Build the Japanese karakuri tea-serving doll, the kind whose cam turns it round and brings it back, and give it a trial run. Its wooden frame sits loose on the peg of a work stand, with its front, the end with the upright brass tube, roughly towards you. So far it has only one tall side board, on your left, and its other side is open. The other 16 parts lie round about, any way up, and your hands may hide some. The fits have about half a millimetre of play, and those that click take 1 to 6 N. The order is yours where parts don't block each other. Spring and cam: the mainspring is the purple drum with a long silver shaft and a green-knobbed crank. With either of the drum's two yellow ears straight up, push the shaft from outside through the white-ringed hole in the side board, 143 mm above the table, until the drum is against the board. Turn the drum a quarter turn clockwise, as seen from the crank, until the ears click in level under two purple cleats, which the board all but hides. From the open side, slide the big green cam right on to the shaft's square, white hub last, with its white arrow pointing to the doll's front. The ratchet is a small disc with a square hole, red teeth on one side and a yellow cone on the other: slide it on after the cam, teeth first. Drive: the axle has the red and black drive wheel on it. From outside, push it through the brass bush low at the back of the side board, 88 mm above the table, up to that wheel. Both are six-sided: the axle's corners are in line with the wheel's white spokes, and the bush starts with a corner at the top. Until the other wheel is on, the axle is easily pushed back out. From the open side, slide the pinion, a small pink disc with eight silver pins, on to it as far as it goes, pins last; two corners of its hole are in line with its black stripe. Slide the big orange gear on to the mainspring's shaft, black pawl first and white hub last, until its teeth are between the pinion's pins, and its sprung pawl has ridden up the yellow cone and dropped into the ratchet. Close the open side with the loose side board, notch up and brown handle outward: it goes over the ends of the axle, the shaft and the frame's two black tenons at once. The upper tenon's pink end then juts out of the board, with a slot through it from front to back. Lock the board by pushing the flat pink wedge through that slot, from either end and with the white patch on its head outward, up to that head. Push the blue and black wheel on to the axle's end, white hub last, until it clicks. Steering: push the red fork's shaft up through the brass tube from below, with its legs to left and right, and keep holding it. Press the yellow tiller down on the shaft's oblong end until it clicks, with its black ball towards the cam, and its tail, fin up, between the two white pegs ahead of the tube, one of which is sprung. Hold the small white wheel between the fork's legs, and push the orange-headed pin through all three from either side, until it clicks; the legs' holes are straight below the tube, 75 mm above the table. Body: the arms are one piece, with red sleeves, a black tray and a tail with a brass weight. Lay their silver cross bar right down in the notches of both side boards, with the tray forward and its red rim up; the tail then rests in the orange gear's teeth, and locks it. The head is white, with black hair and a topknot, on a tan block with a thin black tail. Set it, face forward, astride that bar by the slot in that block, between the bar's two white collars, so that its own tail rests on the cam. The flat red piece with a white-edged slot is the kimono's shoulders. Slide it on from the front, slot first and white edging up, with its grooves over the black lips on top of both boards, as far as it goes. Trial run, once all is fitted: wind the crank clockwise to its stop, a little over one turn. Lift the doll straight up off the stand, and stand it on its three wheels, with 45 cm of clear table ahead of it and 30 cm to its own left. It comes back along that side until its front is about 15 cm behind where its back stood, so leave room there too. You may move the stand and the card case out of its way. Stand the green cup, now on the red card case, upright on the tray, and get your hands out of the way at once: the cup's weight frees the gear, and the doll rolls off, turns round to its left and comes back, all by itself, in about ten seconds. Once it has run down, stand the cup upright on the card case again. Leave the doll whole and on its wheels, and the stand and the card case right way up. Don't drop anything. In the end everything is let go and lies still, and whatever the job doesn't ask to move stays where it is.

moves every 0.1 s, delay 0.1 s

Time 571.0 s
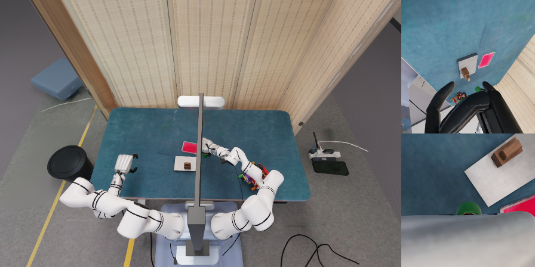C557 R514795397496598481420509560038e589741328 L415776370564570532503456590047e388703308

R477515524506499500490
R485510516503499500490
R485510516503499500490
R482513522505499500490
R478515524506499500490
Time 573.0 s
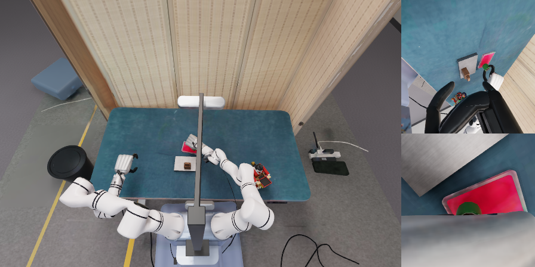C557 R496817420501600500419501558038e559743336 L415776370564570532503456590047e388703308

R498498500
R497498500
R497498500
R497498500
hold
hold
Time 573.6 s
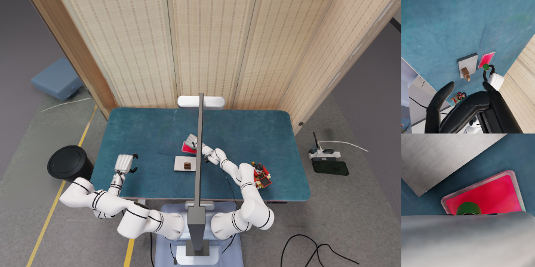C557 R496817420500600500419500558038e559743336 L415776370564570532503456590047e388703308

hold
R499502500
R499505500
R501507500
R502506500
R502505500
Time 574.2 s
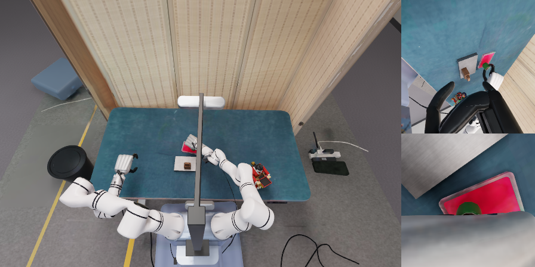C557 R495818420499600500419500558038e558742336 L415776370564570532503456590047e388703308

R502505500
R501503500
hold
R502501500
R502501500
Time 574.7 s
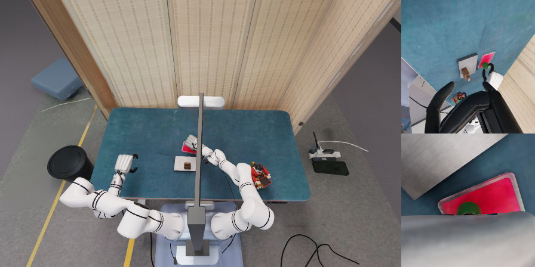C557 R495819420499600500418500558038e557742336 L415776370564570532503456590047e388703308

R502501500
R502501500
R502501500
R502501500
R502501500
hold
hold
R500500500
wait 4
R499499499500500500516
R499498499500500500516
R499499500500500501518
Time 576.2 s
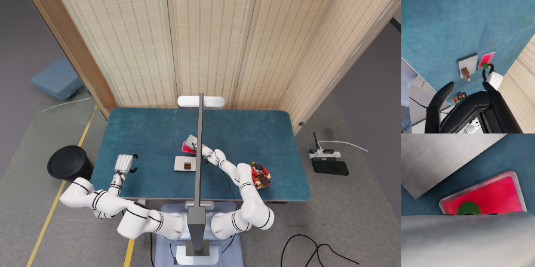C557 R496819420500600499419501559041e557743336 L415776370564570532503456590047e388703308

R498498501501499501511
R498498501501499501507
R499497501500500501505
hold
hold
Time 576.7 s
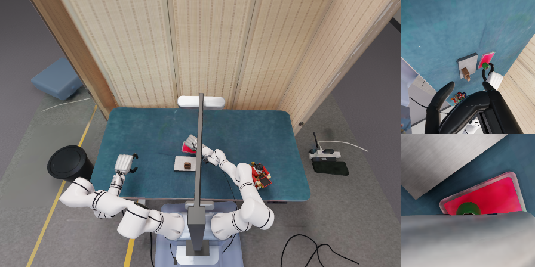C557 R496819420499600500419500558048e558742336 L415776370564570532503456590047e388703308

R499494500
R499488500
R501479500
R503475499
R509468498
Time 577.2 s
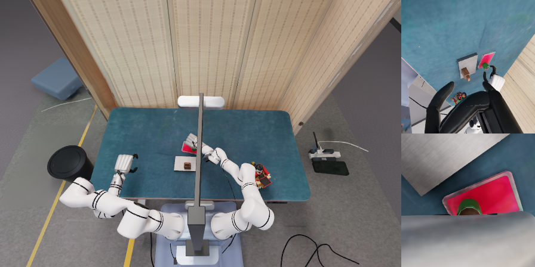C557 R496812420499600499419500558048e564742336 L415776370564570532503456590048e388703308

R514465496
R522461493
R526459490
R530458489e543475502
R531458488e542469501
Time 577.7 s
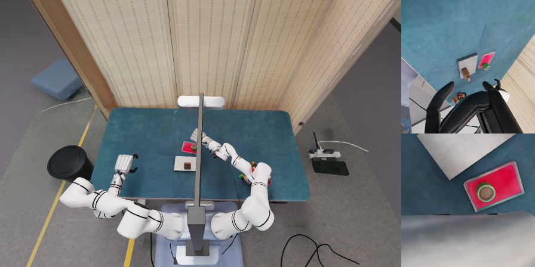C557 R508792416498600499419499559048e581736335 L415776370564570532503456590048e388703308

R533460488
R532460487
R532458487
R532457488
R533458488
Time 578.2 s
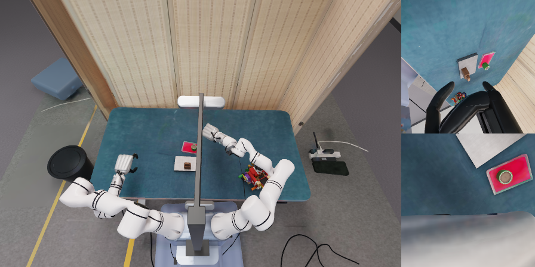C557 R524772410499600499419499558048e599720333 L415776370564570532503456590048e388703308

R533459488
R532459488
R531458488
R517475493e511469484
R503492498e502486495
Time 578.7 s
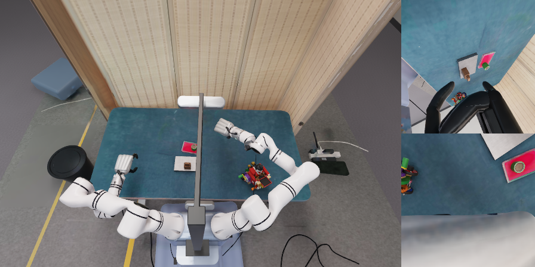C557 R540752405499600500419500558048e612701323 L415776370564570532503456590048e388703308

R499502498
hold
hold
hold
hold
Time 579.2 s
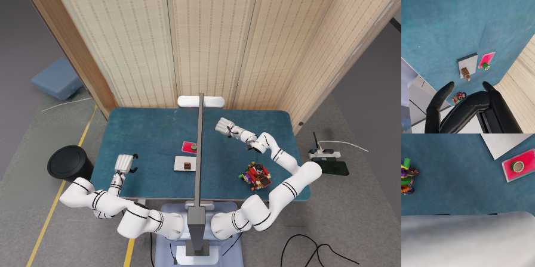C557 R541751405499600500419499558049e612697322 L415776370564570532503456590048e388703308

hold
hold
hold
hold
hold
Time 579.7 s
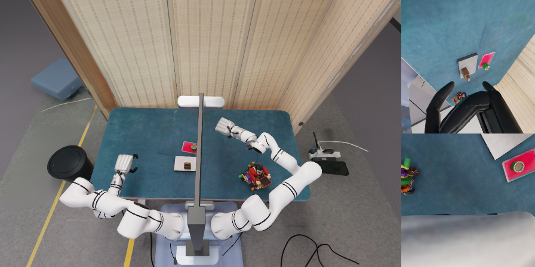C557 R541751405499600499419500558049e612697322 L415776370564570532503456590048e388703308

hold
hold
hold
hold
hold
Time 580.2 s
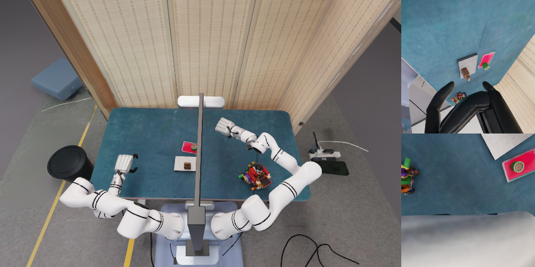C557 R541751404499600499419500558049e612697322 L415776370564570532503456590048e388703308

done
